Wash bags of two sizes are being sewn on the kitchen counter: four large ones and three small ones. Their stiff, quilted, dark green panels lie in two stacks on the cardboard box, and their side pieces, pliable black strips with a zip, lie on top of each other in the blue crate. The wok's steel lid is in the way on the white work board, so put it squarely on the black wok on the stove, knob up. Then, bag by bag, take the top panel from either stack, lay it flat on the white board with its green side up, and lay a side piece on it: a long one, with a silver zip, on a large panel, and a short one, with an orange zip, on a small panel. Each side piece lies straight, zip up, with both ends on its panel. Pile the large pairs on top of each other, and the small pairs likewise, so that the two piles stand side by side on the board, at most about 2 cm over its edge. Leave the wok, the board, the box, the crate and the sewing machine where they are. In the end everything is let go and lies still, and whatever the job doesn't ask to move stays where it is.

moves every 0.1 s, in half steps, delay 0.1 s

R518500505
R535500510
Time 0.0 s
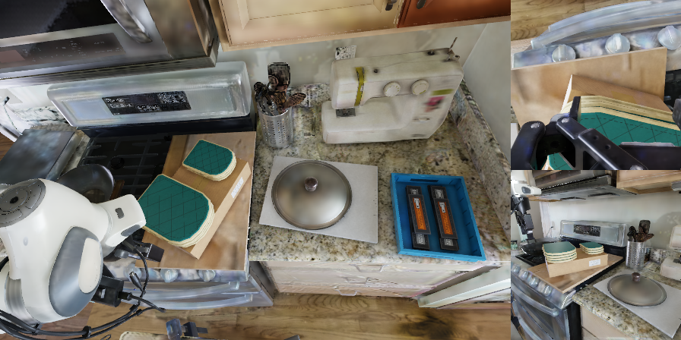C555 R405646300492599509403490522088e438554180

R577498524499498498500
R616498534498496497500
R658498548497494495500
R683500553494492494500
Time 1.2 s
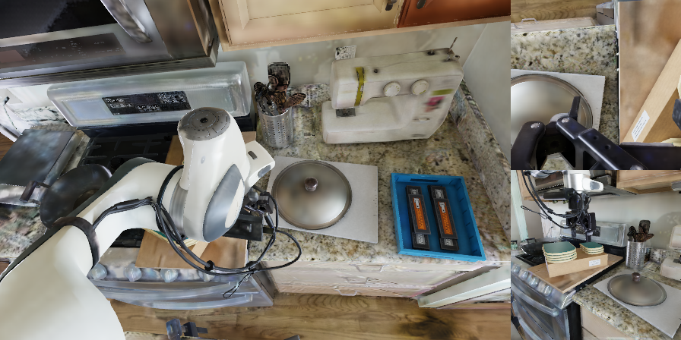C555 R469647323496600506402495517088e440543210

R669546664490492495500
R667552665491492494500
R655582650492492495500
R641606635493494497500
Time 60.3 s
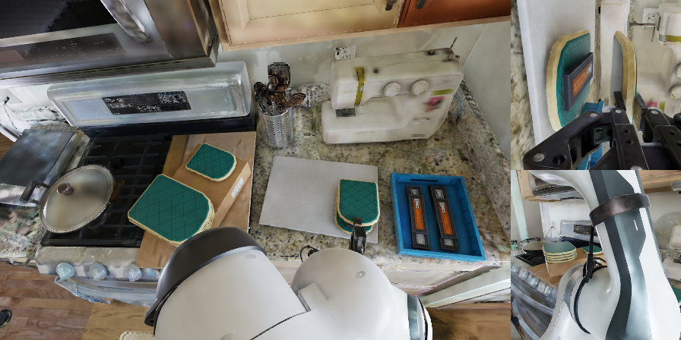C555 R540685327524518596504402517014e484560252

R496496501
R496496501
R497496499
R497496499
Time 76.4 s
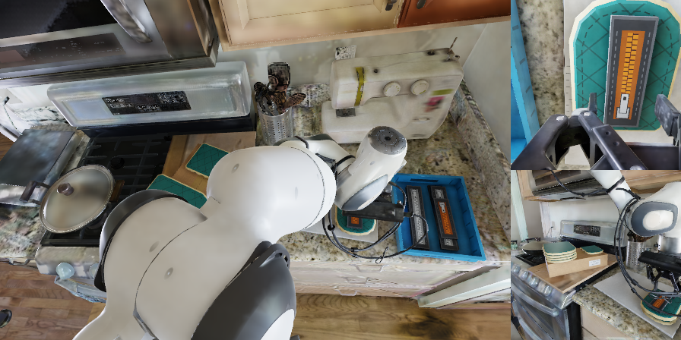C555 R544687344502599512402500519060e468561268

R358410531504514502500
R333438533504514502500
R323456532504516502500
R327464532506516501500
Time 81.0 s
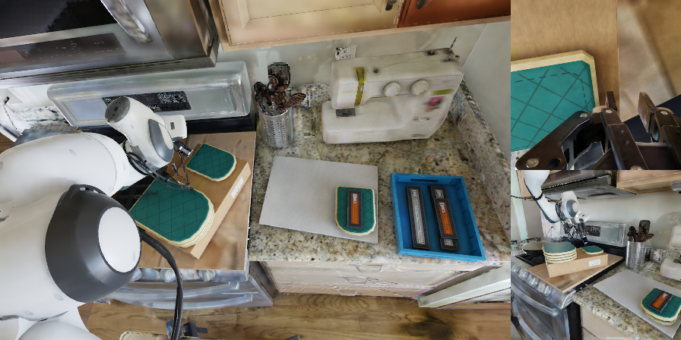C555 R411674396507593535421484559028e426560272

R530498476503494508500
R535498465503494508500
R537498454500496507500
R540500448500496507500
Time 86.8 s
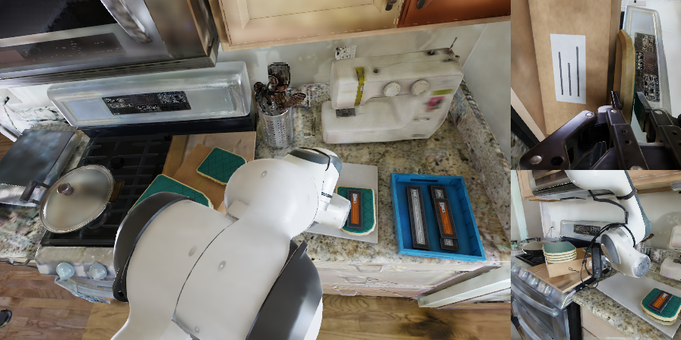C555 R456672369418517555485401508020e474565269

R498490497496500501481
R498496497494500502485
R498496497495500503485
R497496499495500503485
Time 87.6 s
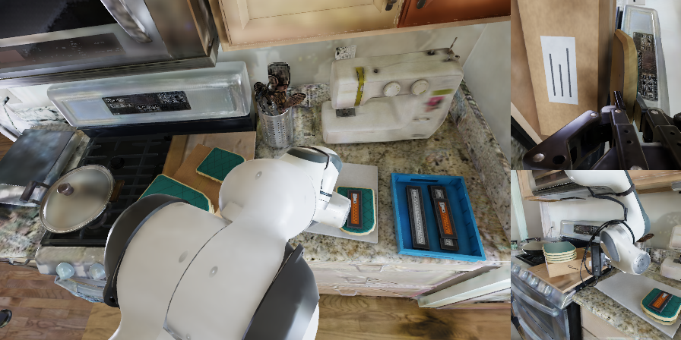C555 R455670369418517555486401510015e473563268

R502484496501500502490
R508468495503500505490
R528438481507504507490
R547414469508510509490
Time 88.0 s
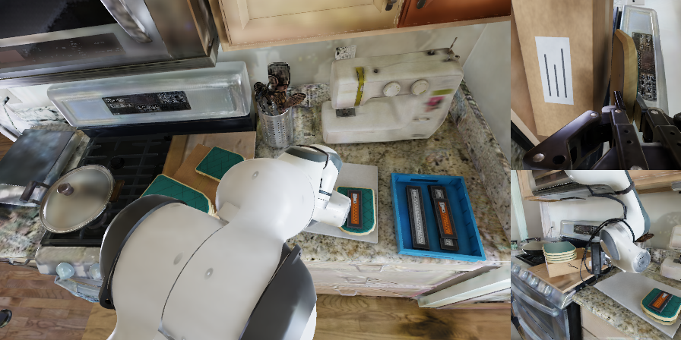C555 R456668368418517555487401510015e472562267

R582402449509524511490
R609398433509538511490
R628424421507552507490
R635452417504562507490
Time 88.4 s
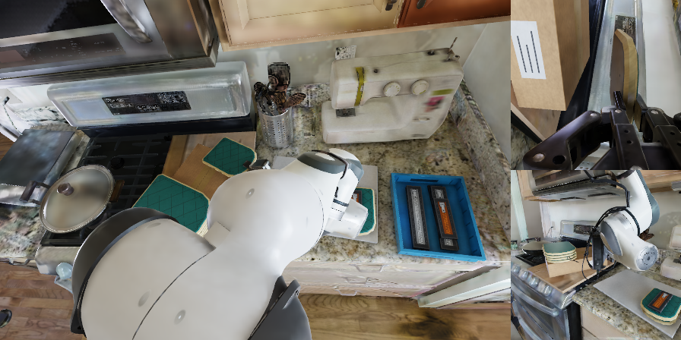C555 R468656364425512565491401508015e470556259

R631478419502566503490
R627498424502568499490
R627510427499570496490
R628512429498570494490
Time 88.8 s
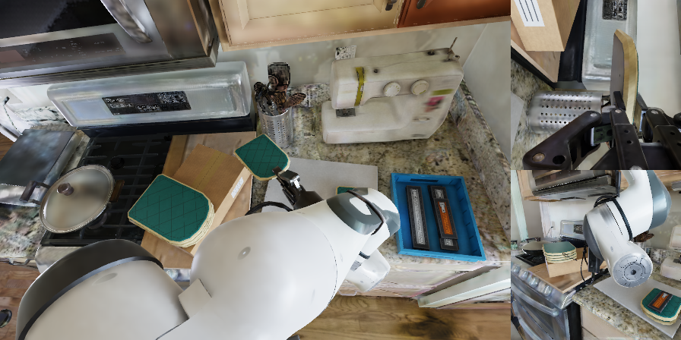C555 R489652353451510586498401510015e467550248

R631514429498570494490
R632514428498568494490
R638530427497566492490
R642546424496564491490
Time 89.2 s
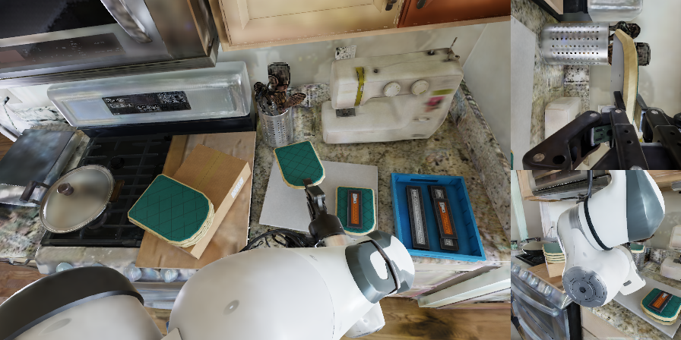C555 R509654343485511598502401512015e464547241

R633576430495554492490
R626604437491546494490
R609620451490532495490
R595630462490522495490
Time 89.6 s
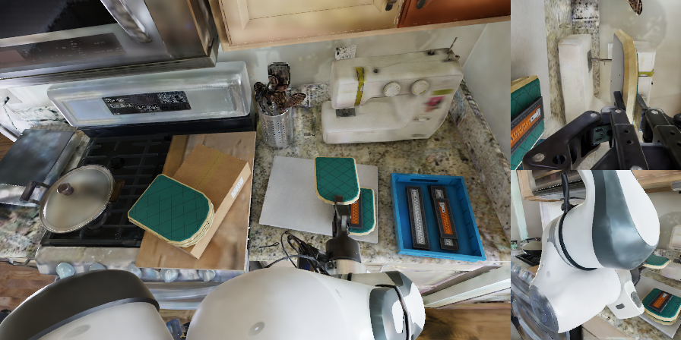C555 R527662332514514598505401513015e467548241

R577612479491514494490
R563590490496508493490
R545560499498504494490
R532536505500502493490
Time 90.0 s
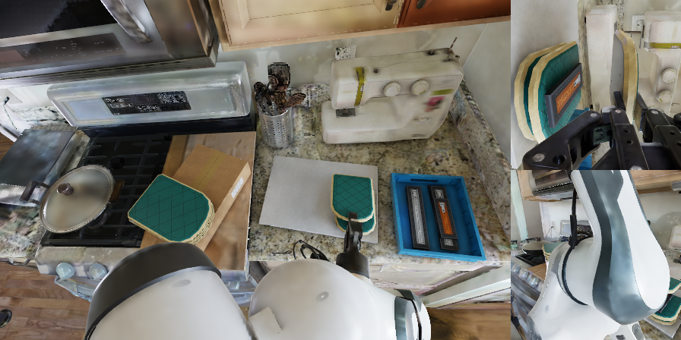C555 R536676327522519596507402517015e476553247

R523520506502500492490
R519512507502500492490
R517510503502500492490
R515512505502500492490
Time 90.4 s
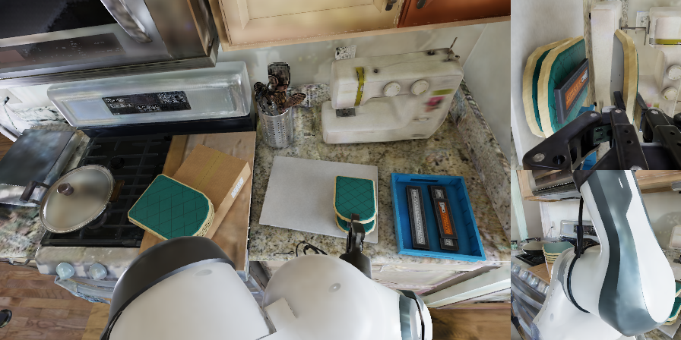C555 R538678327523519596507402518015e478555249

R514512503
R509512503
R505508504
R501504504
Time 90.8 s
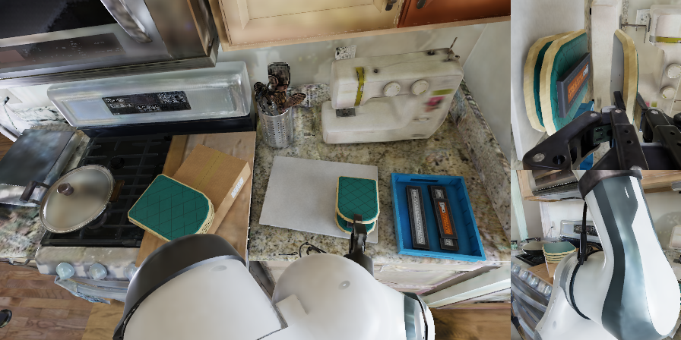C555 R540679327524518596504402517014e480556249

R498498504
R497496502
R497494499
R499496498
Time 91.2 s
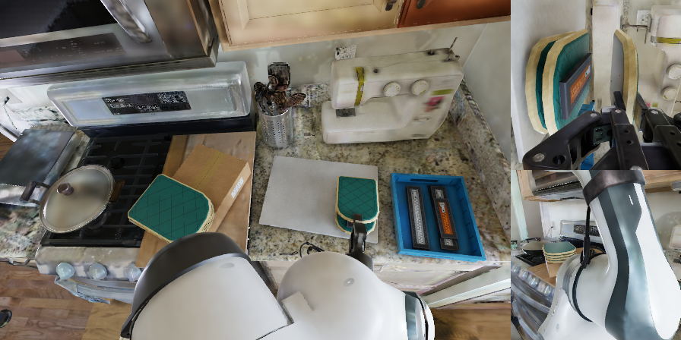C555 R540680328523517596504401517014e481557250

R498496497
R498496497
R497496499
R497496499
R497496499
R498512494497502502490
R499530491494504502490
R499542491494504502490
R497552492494504502490
R498546497494502502490
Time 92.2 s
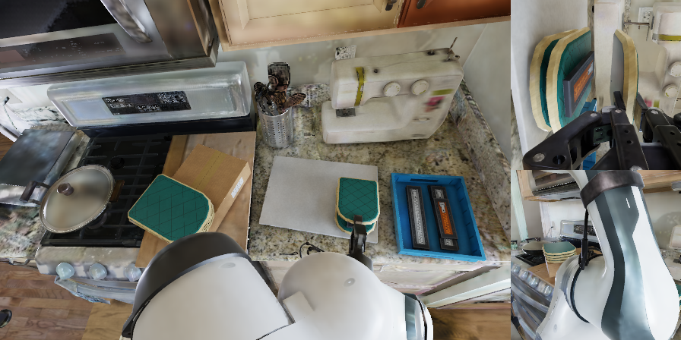C555 R540681327525518595504402517014e481557250

R499536498
R501524502
R502516503
R504514502
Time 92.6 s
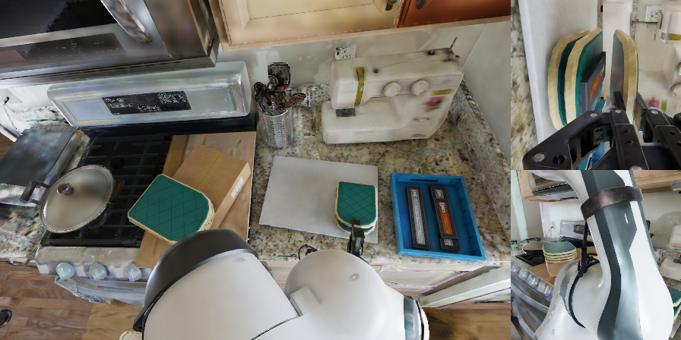C555 R539684326526520595505402519014e483559251

R502514503
R503512505497498499514
R503510505
R502504503496500501515
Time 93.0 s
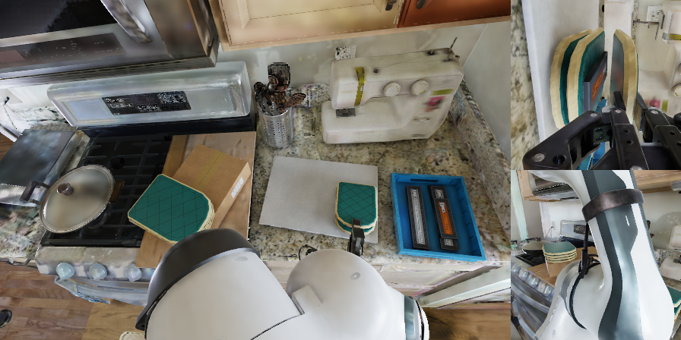C555 R540685326526520595505402519018e483559252

R499502503496500501508
R498500504491500504500
R497500507486500504500
R498498508484500505507
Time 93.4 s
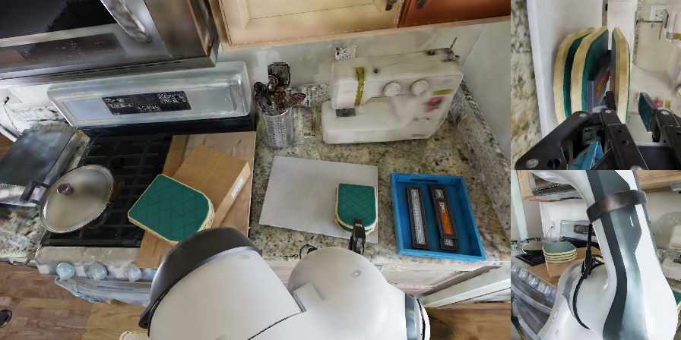C555 R540687327525522594505402521029e483559252

R497492509483500506507
R497488502484500508507
R495486496484502508500
R491488482484502508505
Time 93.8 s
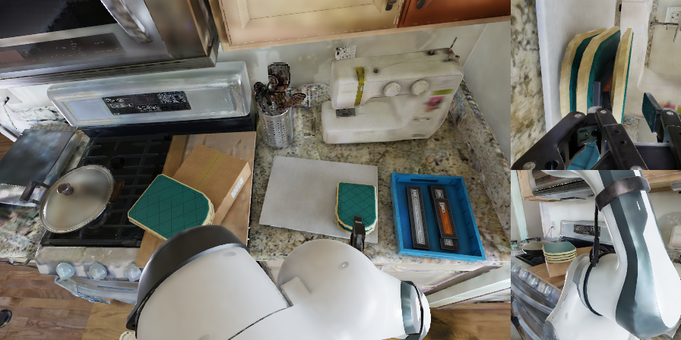C555 R541688328525530592505405529038e481558252

R487490473482502509500
R483482459484498508505
R477472450486496507500
R474432450483486499500
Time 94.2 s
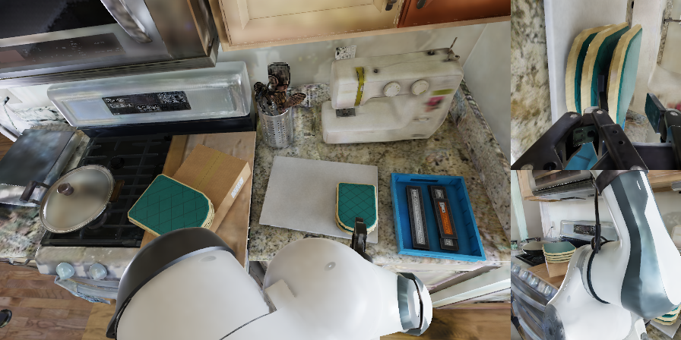C555 R541688326525537589507407537043e478556250

R476394451478478493500
R494376461469470485500
R509372470459466477500
R528398481449468473506
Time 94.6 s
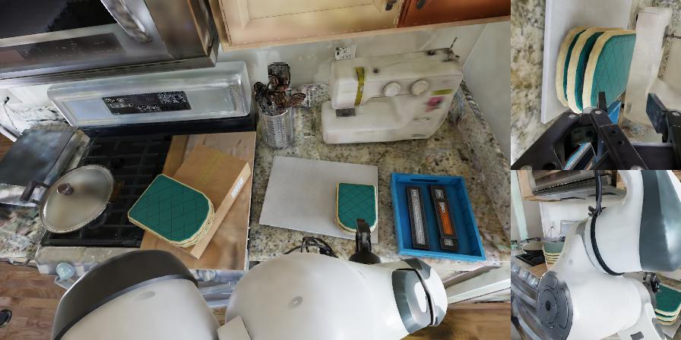C555 R541679321517547587497413548044e470550244

R545428492444470472506
R559458499441472472509
R568482506438472471500
R579494511438472471508
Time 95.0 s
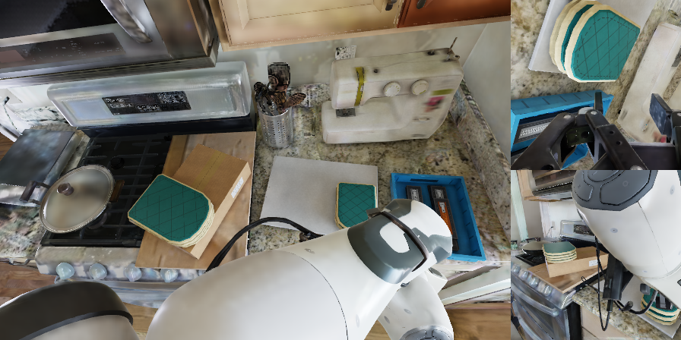C555 R547667320512567573474431567053e462546239

R587500513440470470500
R596504516443466471505
R605504515445464471500
R614506514449458473500
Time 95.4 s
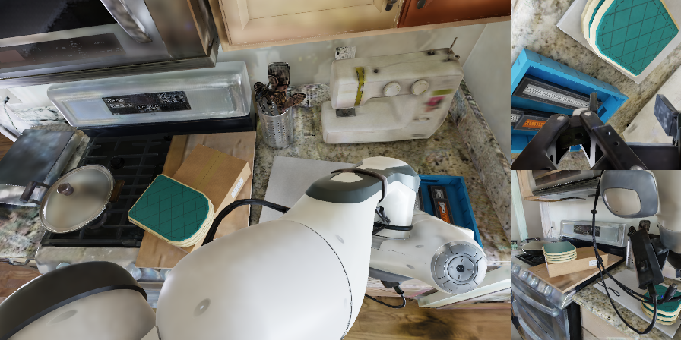C555 R557665322511584553451459577060e465548244

R619506513453454476500
R620506515457446482500
R624506515462442486500
R627514515466436489500
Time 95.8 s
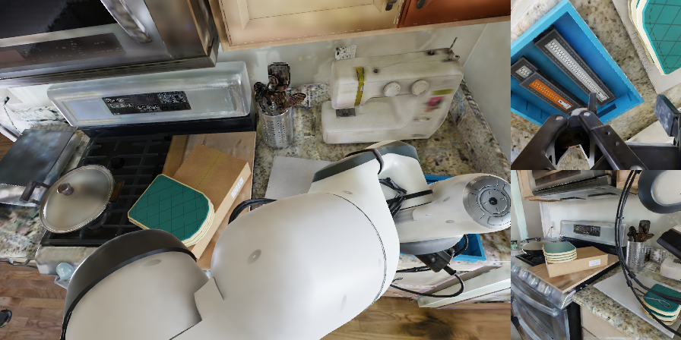C555 R572666325511593536429482568060e473554251

R633524514467432490500
R639556512470432491500
R645584513475434490500
R632608516480444491500
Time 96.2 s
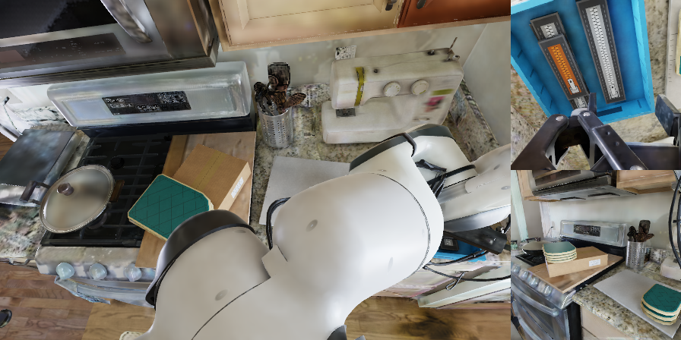C555 R587670328506596526409494542060e484565259

R618618516486454493500
R592598514490466495500
R573570510492476495500
R551528505495484496500
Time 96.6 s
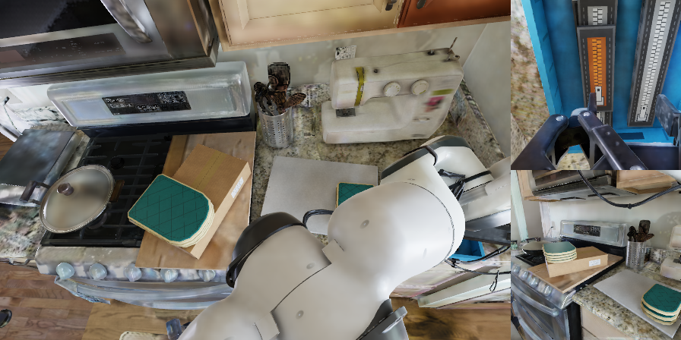C555 R601688331503598522402498522060e498582265

R536498500495490496500
R524482496496494498500
R516478495494496499500
R513480491
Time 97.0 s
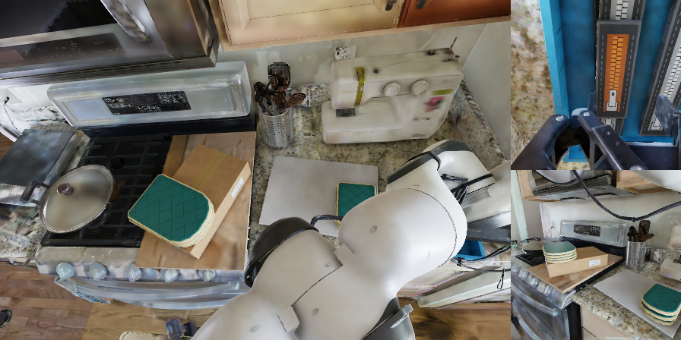C555 R605692332503597522402499518060e502589266

R512484490
R511488491
R507494493
hold
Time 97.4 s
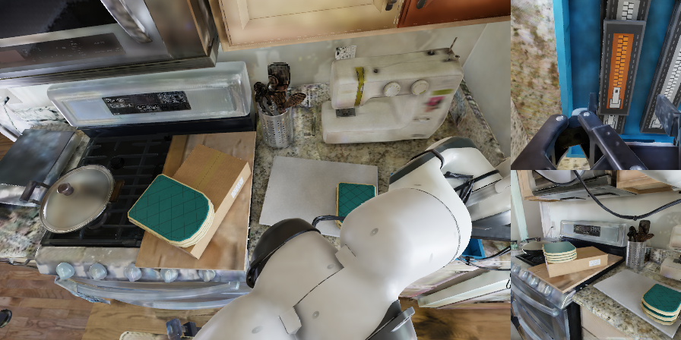C555 R606690331503598520401500516060e502590266

hold
R497502502
R497502502
hold
